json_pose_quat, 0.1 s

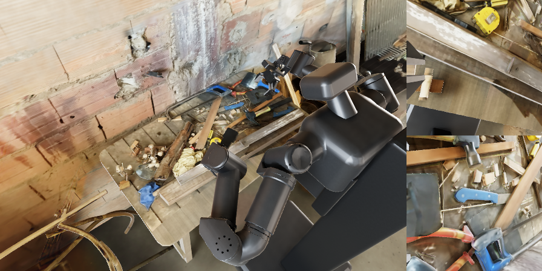R 540 -223 66, 18 62 -76, 97 -24 3, 107. L 226 272 153, 16 -39 -91, -93 -38 0, 13. Camera -222 693 1175, 49 -35 -80, -57 -82 0
{"right": {"position": [0.540, -0.223, 0.066], "rotation": [0.200, -0.735, -0.584, -0.280], "gripper": 0.107}, "left": {"position": [0.226, 0.272, 0.153], "rotation": [0.119, 0.809, -0.546, 0.181], "gripper": 0.013}}

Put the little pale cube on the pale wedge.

{"right": {"rotation": [0.200, -0.735, -0.584, -0.281]}, "left": {"position": [0.225, 0.270, 0.149], "rotation": [0.119, 0.809, -0.547, 0.181], "gripper": 0.007}}
